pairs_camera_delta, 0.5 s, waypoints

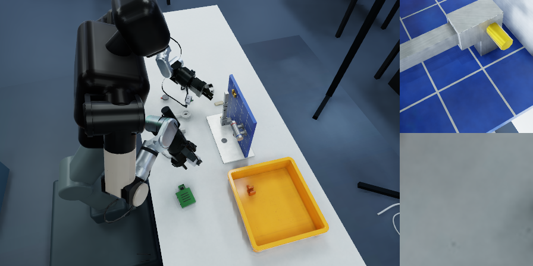R -47 125 1169, 39 63 68, -65 71 -28, 45. L 54 -182 1354, 79 62 -7, -1 12 99, 40. Camera 1114, 0 -59 -81

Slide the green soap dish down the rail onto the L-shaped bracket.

R: position x=-37 y=+65 z=-41 rotation rx=+4.2 ry=-0.5 rz=+27.1 grip=+1 | L: position x=+0 y=+0 z=+0 rotation rx=+0.0 ry=-0.1 rz=-0.1 grip=+1
